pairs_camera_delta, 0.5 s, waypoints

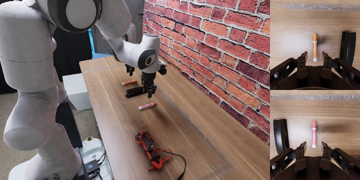R 71 16 924, -1 79 61, 42 56 -72, 43. L -38 -126 1137, 1 79 61, 42 55 -72, 42. Camera 688, 0 -79 -61

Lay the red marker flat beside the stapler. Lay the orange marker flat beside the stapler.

R: position x=+0 y=+0 z=-1 rotation rx=-0.3 ry=-0.1 rz=-0.2 grip=-1 | L: position x=-10 y=-8 z=-11 rotation rx=-0.2 ry=-0.7 rz=+0.2 grip=+1
